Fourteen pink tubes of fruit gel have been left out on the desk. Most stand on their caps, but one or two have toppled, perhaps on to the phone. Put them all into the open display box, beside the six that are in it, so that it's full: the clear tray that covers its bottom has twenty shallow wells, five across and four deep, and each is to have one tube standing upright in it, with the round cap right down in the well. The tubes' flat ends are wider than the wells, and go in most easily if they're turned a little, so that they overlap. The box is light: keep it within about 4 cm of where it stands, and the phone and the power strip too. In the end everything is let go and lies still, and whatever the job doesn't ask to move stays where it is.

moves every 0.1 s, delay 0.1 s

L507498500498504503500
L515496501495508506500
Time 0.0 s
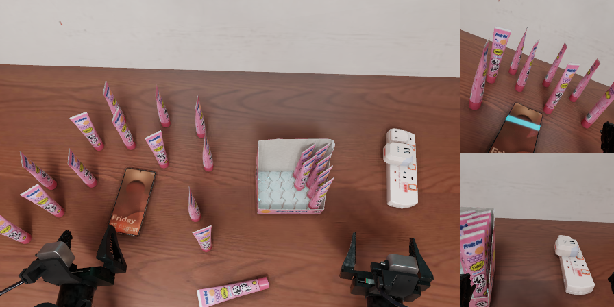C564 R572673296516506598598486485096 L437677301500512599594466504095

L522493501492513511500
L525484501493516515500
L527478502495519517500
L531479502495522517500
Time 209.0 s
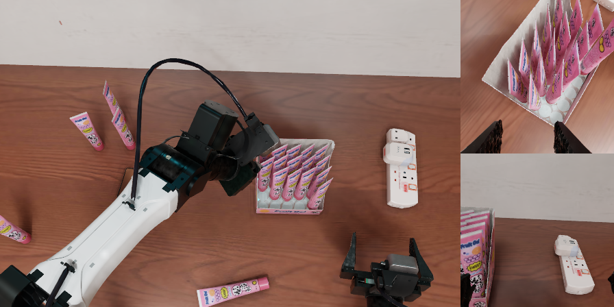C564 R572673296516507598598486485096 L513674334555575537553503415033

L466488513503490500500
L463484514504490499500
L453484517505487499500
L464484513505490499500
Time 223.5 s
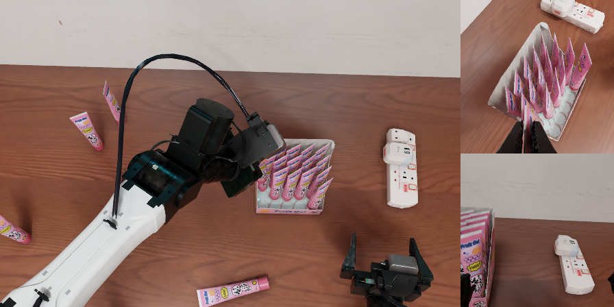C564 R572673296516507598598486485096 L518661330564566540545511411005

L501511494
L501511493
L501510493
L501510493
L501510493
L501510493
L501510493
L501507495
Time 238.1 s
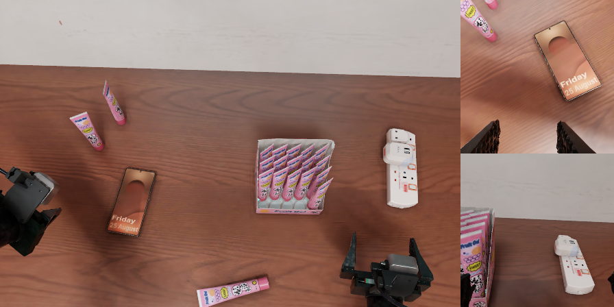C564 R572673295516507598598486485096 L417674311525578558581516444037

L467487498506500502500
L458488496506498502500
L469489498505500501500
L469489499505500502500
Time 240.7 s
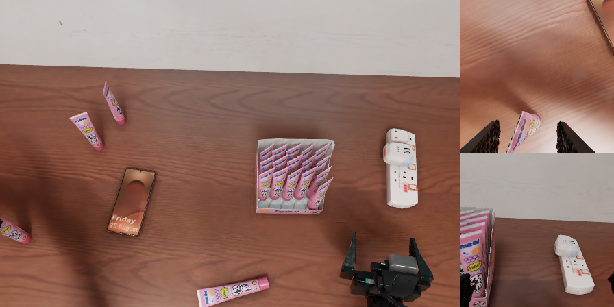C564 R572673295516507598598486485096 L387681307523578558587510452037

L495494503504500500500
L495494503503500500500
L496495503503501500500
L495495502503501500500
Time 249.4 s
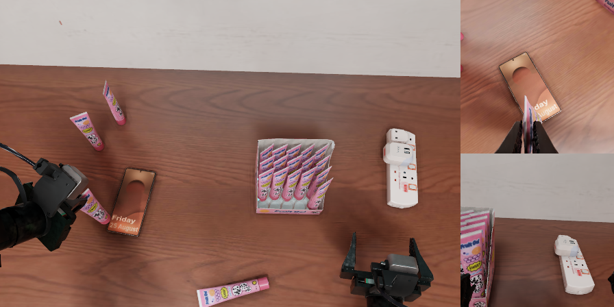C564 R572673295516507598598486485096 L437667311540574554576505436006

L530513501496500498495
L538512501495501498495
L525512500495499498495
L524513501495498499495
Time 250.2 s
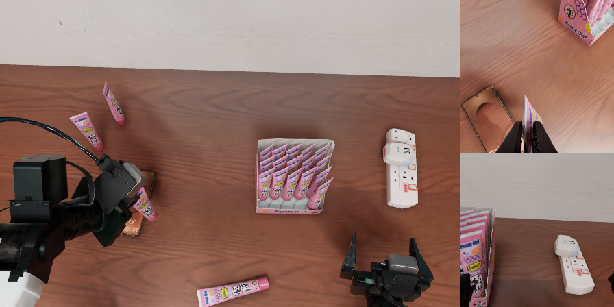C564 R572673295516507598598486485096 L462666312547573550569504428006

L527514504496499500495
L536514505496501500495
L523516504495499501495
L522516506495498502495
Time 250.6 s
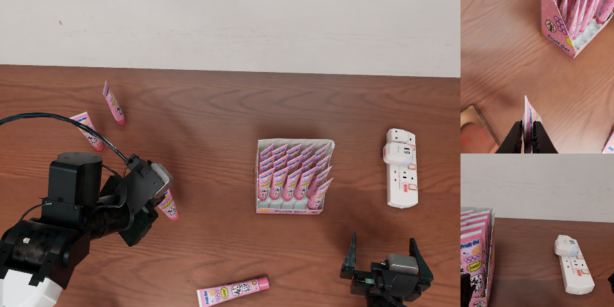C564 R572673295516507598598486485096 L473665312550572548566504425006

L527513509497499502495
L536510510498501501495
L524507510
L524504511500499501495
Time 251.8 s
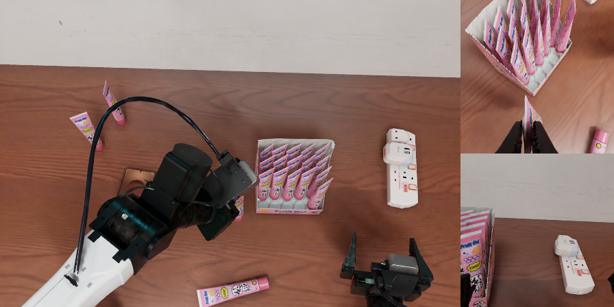C564 R572673295516507598598486485096 L507666313556573539556502417006

L532504515501500501495
L541504515501502501495
L529506513
L526505519501500502495
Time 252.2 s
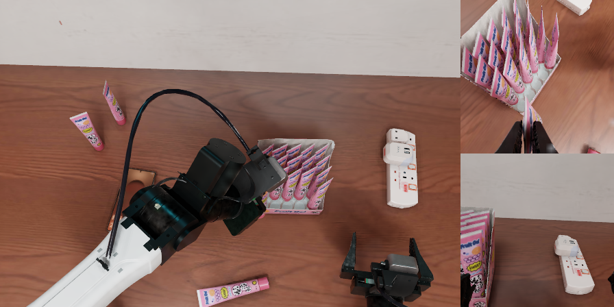C564 R572673295516507598598486485096 L518666314558572537553501415006

L528503527502501501495
L529504527502502502495
L529511523500502503495
L528513519500502503495
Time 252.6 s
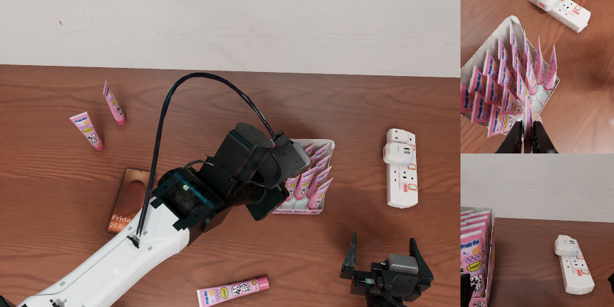C564 R572673295516507598598486485096 L528663321560571538551502414006

L525514516500502503495
L518520511500500503495
L513524508500500503495
L511525508
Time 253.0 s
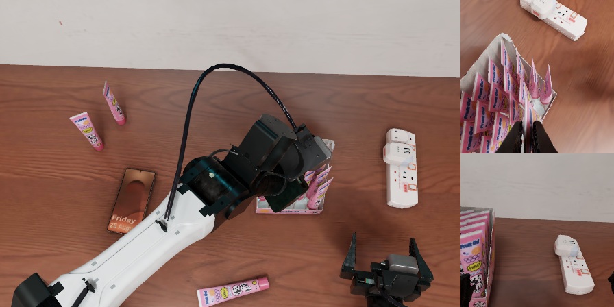C564 R572673295516507598598486485096 L535664323561571536548502413006

L508524508500499503495
L506525507499498503495
L505525506499498503495
L504526506499498503495
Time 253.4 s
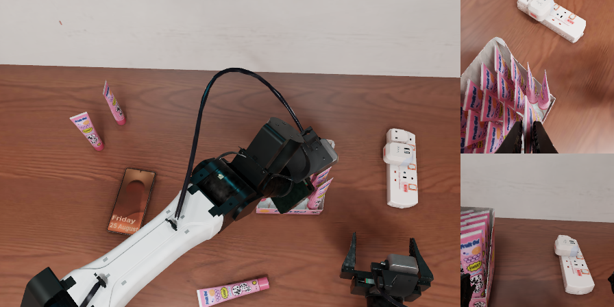C564 R572673295516507598598486485096 L538666324562570536548503412006

L503529505499498504495
L503532504498498504495
L501532504498498505495
L499532503497498505495
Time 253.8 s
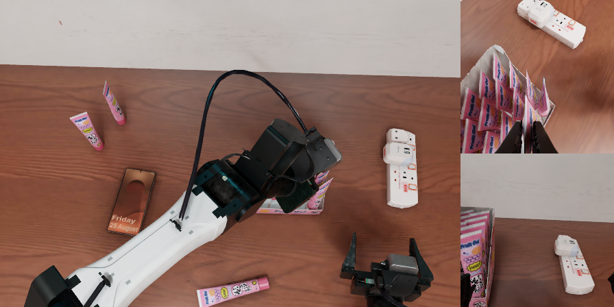C564 R572673295516507598598486485096 L540666324563568537548503412006

L497530503497498505495
L497528503497498505495
L497528503498498505495
L497528504498498505495
L497528503498498505495
L498527503497499505495
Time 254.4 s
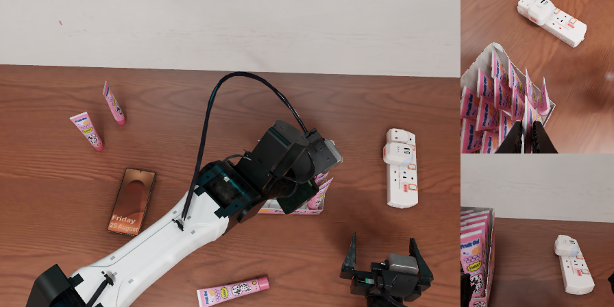C564 R572673295516507598598486485096 L540667324562569537548503413006

L498527503497499505495
L498527503498499505495
L498526503498499504495
L498525503498499504495
L498526503498499504495
L497526503498499505495
L497526503497499505495
L497526503497499505495
L498526503497499504495
L498526503497499504495
L498526502497499505495
L497526502497499505495
L498526503498499505495
L497526503497499505495
L497526503497499505495
L498526503497499504495
L498525503498499504495
L497526502498499505495
L497526502497499505495
L497526503497499505495
L498526503497499505495
L498525503498499505495
L497525503498499504495
L497525502498499504495
L497525502497499505495
L497524503498499504495
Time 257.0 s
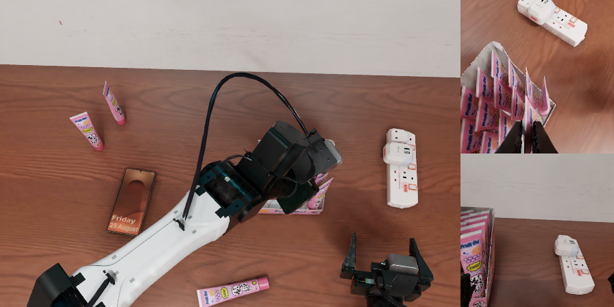C564 R572673295516507598598486485096 L540668324562569537548503413006

L498524503498499504495
L498524503498499504495
L498524503498499504495
L498524503498499504495
L498524503498499504495
L497524503498499504495
L497522502498499504495
L497516502498499504495
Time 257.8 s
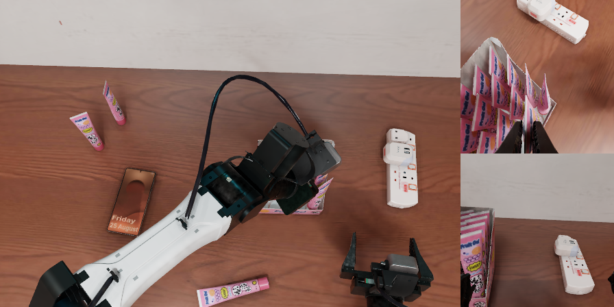C564 R572673295516507598598486485096 L540671324561570536548503413006

L498509502
L498508502
L498508502
L498507502
L498507502
L498507502
L498507502
L498507502
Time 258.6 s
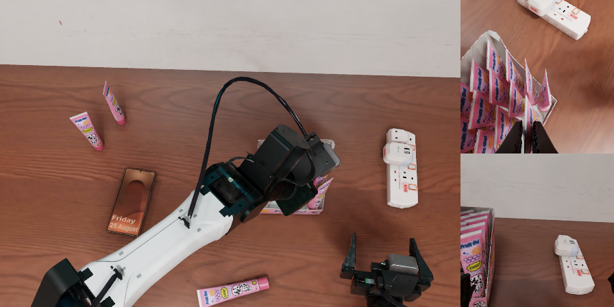C564 R572673295516507598598486485096 L540672324560571536549503413006

L498506502
L499503501
hold
hold
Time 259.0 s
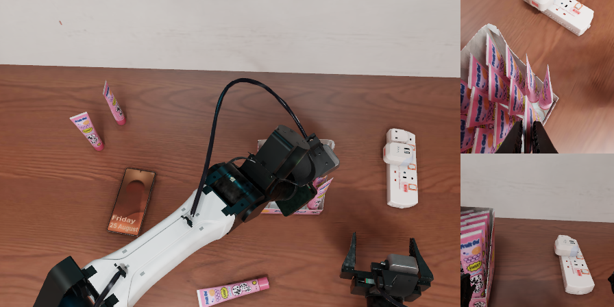C564 R572673295516507598598486485096 L540674325559572536549503413006

hold
L502502501
L504504502
L505504502501501499495
L507504502
L508502501
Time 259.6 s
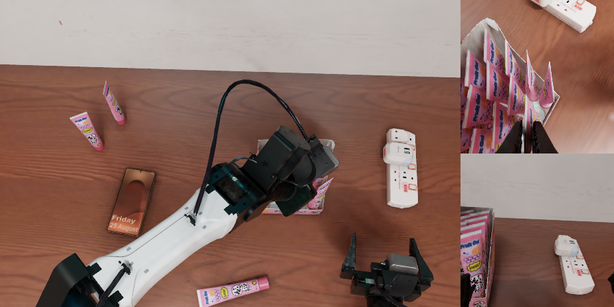C564 R572673295516507598598486485096 L540676325558573536549503413006

L507504500
L507507499
L507508500
L505508500500501500495
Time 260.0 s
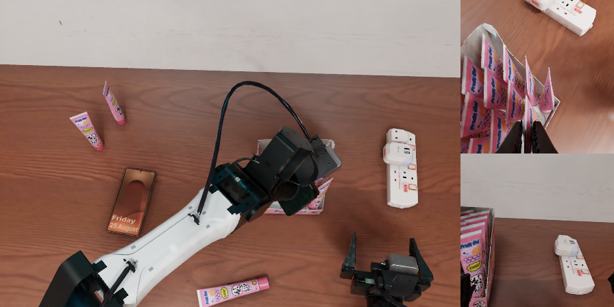C564 R572673295516507598598486485096 L542677326559572536549504413006

L504510499
L503510500499501501495
L503509499
L504509499
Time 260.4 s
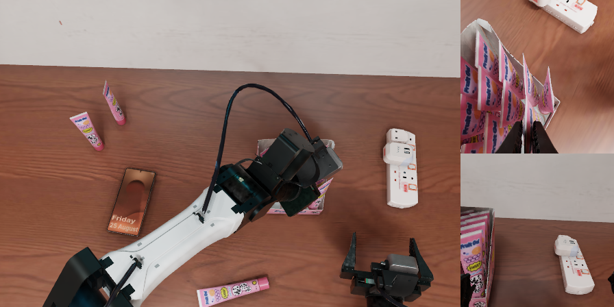C564 R572673295516507598598486485096 L542680326558573535549503413006

L504508499499501500495
L504509499
L504510499
L504509499499501500495
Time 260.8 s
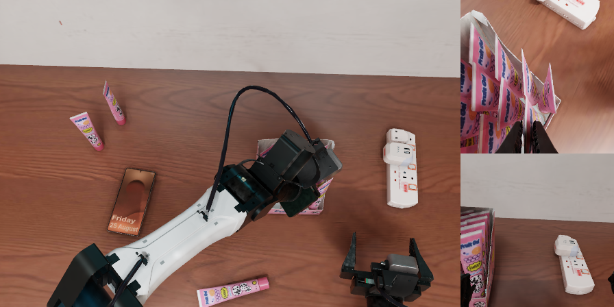C564 R572673295516507598598486485096 L543682326558574535549503413006

L504508499
L504509499
L504509499499501500495
L504510499
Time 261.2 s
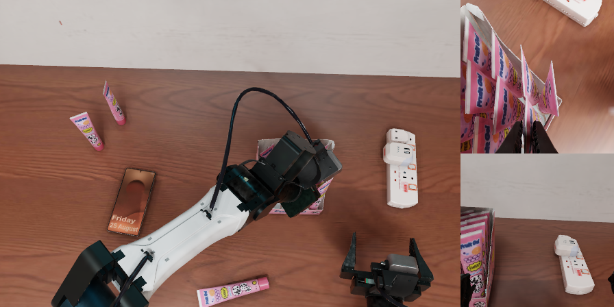C564 R572673295516507598598486485096 L543684327557575534549503413006

L503512499
L503512499499501501495
L503509499
L502510499499500501495
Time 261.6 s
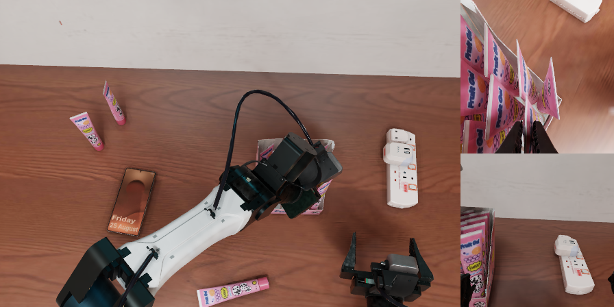C564 R572673295516507598598486485096 L544687326557576533548502412006

L502511499
L502511499
L501514499498500502495
L500517498498500503495
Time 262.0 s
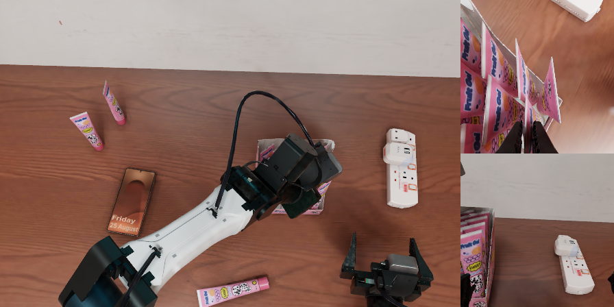C564 R572673295516507598598486485096 L544688327557576533548502412006

L500518499498500503495
L500500500500500500495
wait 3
L500501500500500500515
L500501500500500500515
L500501500500500500511
hold
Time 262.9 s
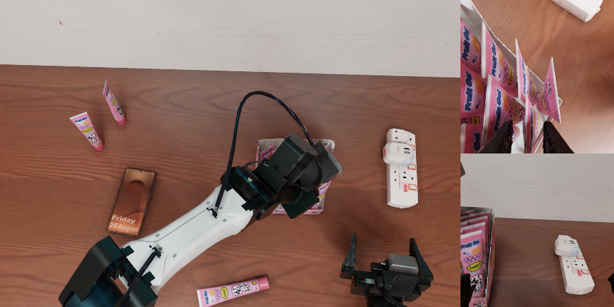C564 R572673295516507598598486485096 L544688327557576533548502412019

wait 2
L495493498
L491485495
L486472492
L483456490502499499500
L473443495505498497518
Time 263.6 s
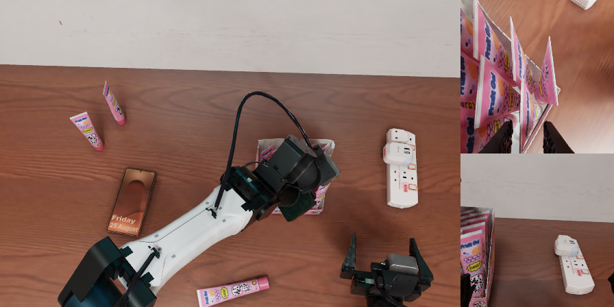C564 R572673295516507598598486485096 L541689324553579530548501412019

L463437502507497496518
L454452510507497496508
L451471513505497498500
L453487511503499499500
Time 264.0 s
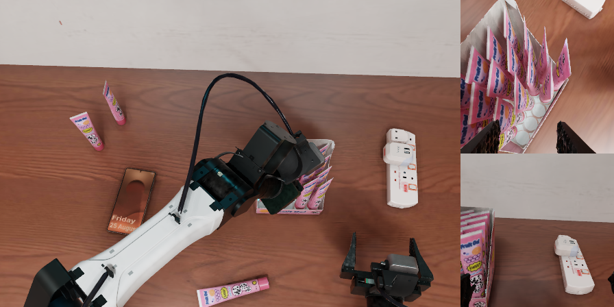C564 R572673295516507598598486485096 L530674326553577536552504415037

L469491504
L469488503502502498500
L467484504503502497500
L458483507503500497500
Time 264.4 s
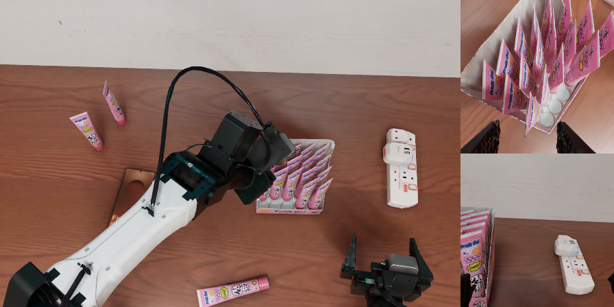C564 R572673295516507598598486485096 L519675331551577538555505417037

L469484503503501497500
L471486502503502498500
L468487502502502498500
L459487505502501498500
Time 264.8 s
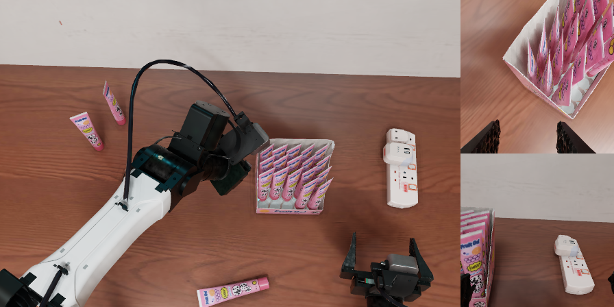C564 R572673295516507598598486485096 L507674335550577540557506418037

L469486503503502498500
L471486502503503498500
L470487501503503498500
L461486505504501497500
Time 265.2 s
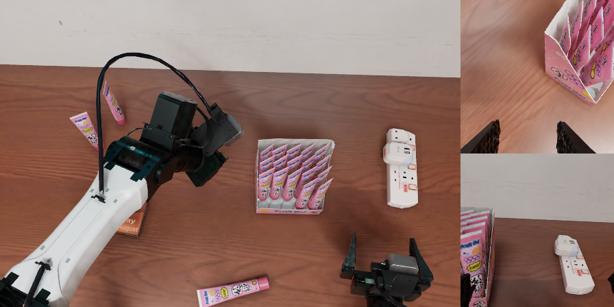C564 R572673295516507598598486485096 L496674339548577542559507420037

L471486502504502497500
L472486501503502498500
L471486501503503498500
L463485506504501498500
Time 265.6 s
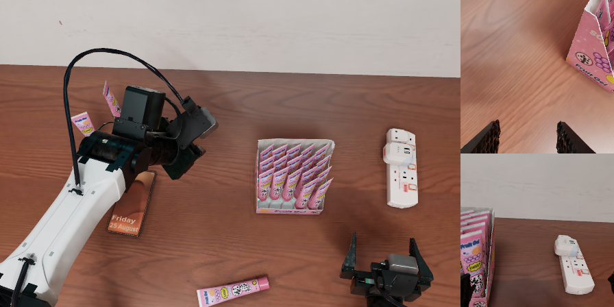C564 R572673295516507598598486485096 L484674343547577543561507421037

L473483505505502497500
L475483506505503497500
L472483508505503497500
L464482512506501498500
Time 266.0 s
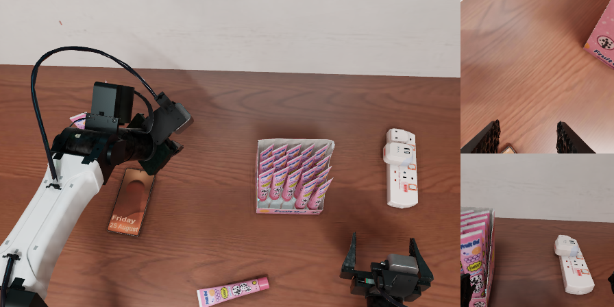C564 R572673295516507598598486485096 L473674345545577544563507423037

L474484511505502498500
L475488511504503498500
L472489512504503498500
L464488515505501498500
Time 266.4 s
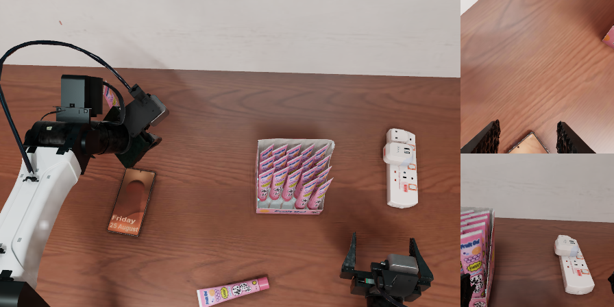C564 R572673295516507598598486485096 L462673349544577547565509424037

L474488511505502498500
L475487511504502498500
L472487512504502498500
L463487515505501498500
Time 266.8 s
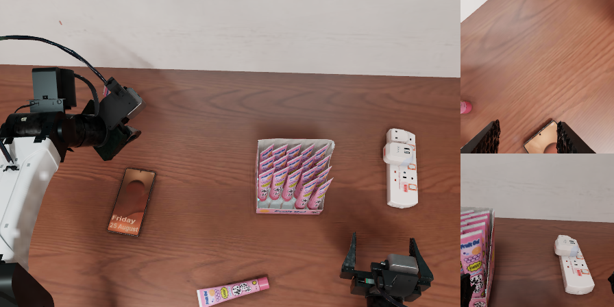C564 R572673295516507598598486485096 L451673353543576548566510426037

L473489511505502498500
L474489511505502498500
L472488512505502498500
L463487515505501498500
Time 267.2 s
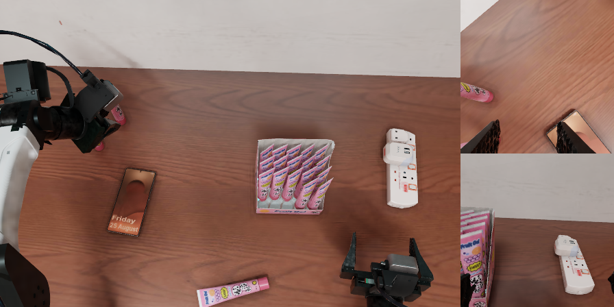C564 R572673295516507598598486485096 L440672357542576550568510427037

L472489511505501498500
L473490511505502499500
L473491512505502498500
L469491514505501499500
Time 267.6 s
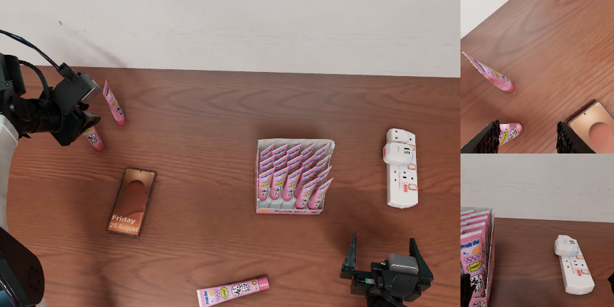C564 R572673295516507598598486485096 L429672361540576551569511429037

L475501510503501498500
L486505507501502497500
L493507505500502496500
L494505505501502496500
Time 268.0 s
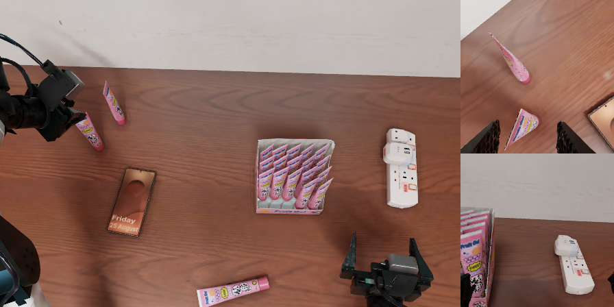C564 R572673295516507598598486485096 L421676364540576551570510430037

L495499504502501497500
L496497503502501497500
L497496504502501497500
L497498504502501497500
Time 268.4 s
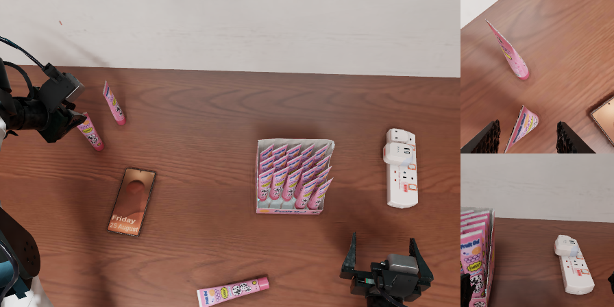C564 R572673295516507598598486485096 L420679365540577549571508430037

L496500503502501497500
L496500503502501497500
L496498503502501497500
L497496503502501497500
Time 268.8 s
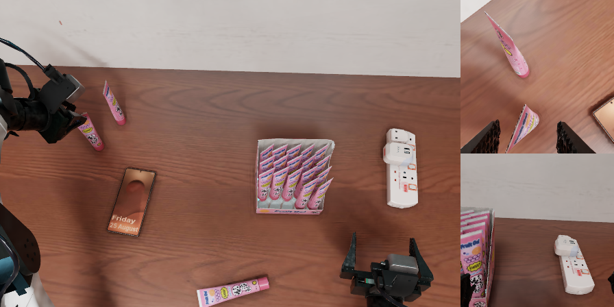C564 R572673295516507598598486485096 L420682365541578548571506430037

L498493503503501497500
L499491502503501498500
L499490502503501498500
L499490502503501498500
L499490502504501498500
L499491502503501498500
L499491502503501498500
L499491502503501498500
L499491502503501498500
L499491502503501498500
L499491502503501498500
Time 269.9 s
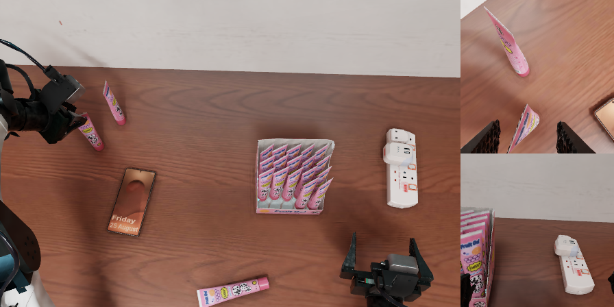C564 R572673295516507598598486485096 L419682366541578548571506430037

L499492501503501498500
L500495500
L500497500
L501497500
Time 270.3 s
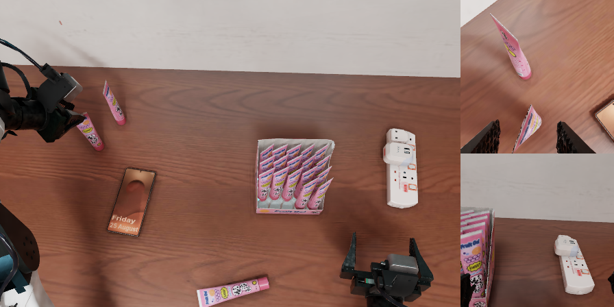C564 R572673295516507598598486485096 L419681366542576549571506430037

L501498500
L500498500
L500498500
L500498500
L500498500
L500498500
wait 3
L498504502
L497510503499499500500
L496517504498499499500
L496523504497499499500
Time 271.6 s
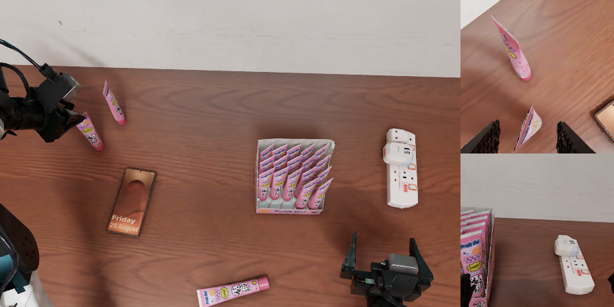C564 R572673295516507598598486485096 L419681367543576549570506429037

L497523503496499498500
L498520502496500498500
L499513501
L499507501
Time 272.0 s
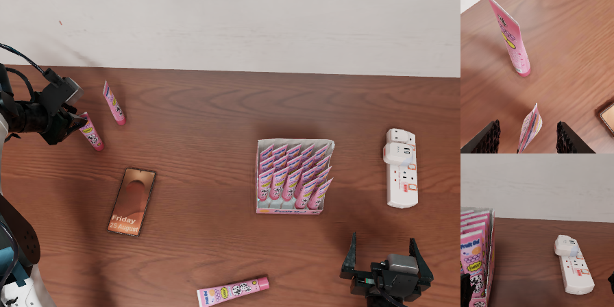C564 R572673295516507598598486485096 L418687367544577547571503429037

L500502501
L500502501
L500503500499500500463
L500504500499500500463
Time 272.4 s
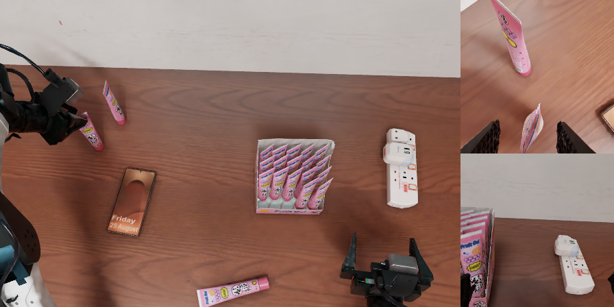C564 R572673295516507598598486485096 L418688368544577547571503429025

L501504500499500500487
L500504500
L500504500
L500504500
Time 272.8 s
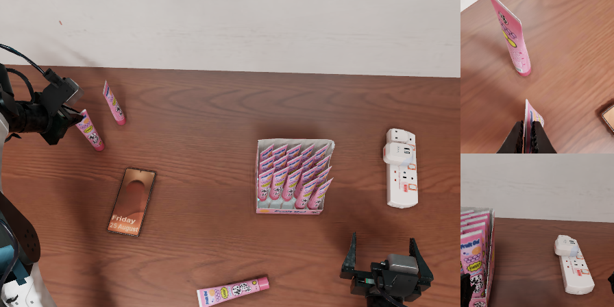C564 R572673295516507598598486485096 L418688368544577547571503429005

L501495499
L501486499
L506472498
L510463498
L513465497
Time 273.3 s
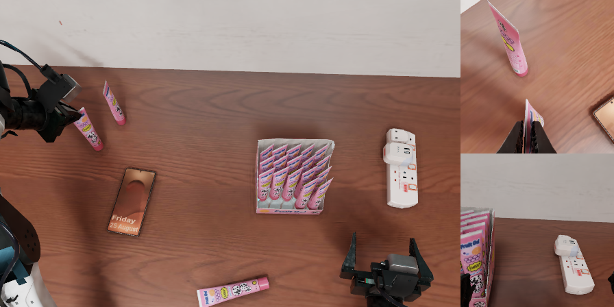C564 R572673295516507598598486485096 L418683366545577545571500429005

L514464498
L512471498503499502496
L510476499503499502496
L508479499503499502496
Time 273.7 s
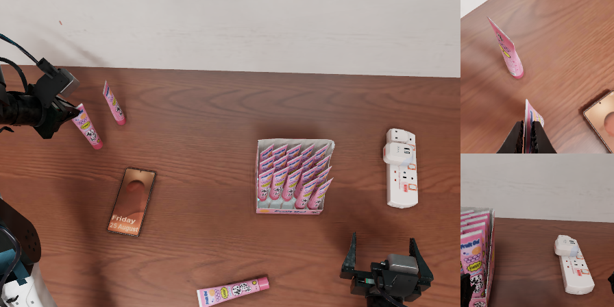C564 R572673295516507598598486485096 L420678365545577544571499429005

L507481499503499502496
L507481499503500502496
L507481499503500502496
L507481499503500502496
L506481499503500502496
L507481499503500502496
L507481499503500502496
L507481499503500502496
L506481499503500502496
L507481499503500502496
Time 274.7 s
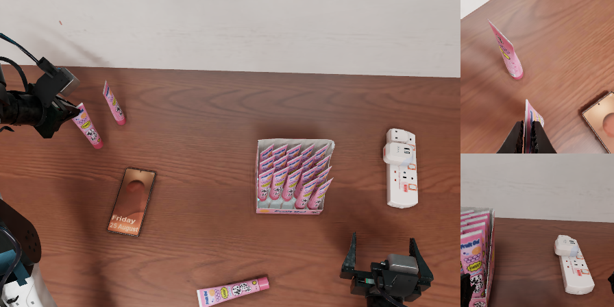C564 R572673295516507598598486485096 L420678365545577545571499430005

L506483500503500502496
L505485500503499502496
L504486500502499502496
L504486499
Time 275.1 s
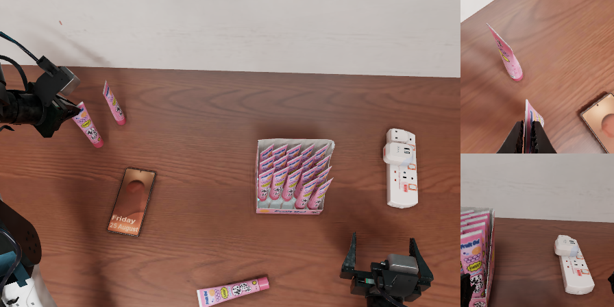C564 R572673295516507598598486485096 L420677365545577545571500430005

L504487500502500502496
L504487500502500502496
L504487500502500502496
L504489499
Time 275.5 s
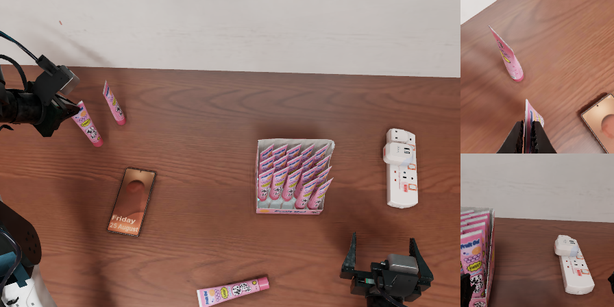C564 R572673295516507598598486485096 L420676365545577545571500430005

L504489499
L504490499
L503491499
L503491499
